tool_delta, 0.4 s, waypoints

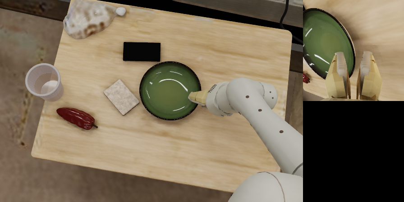R 149 1186 328, -40 89 20, 80 45 -39, 44. Camera 1233, 0 96 27, 100 0 0

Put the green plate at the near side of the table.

R499501515500500500456
